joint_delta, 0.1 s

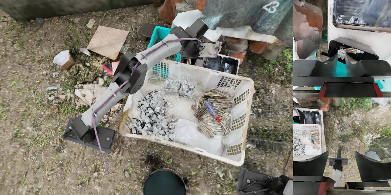R joints -11 85 111 -87 -6 -9, 276 -411 635, 49 1 -87, 0 -100 -1, 87. L joints -34 164 143 -49 9 51, 488 46 247, 20 -31 -93, -98 -9 -18, 24. Camera 53 6 1196, 18 19 -97, 27 -95 -13

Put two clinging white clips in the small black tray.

L496498507507514501476
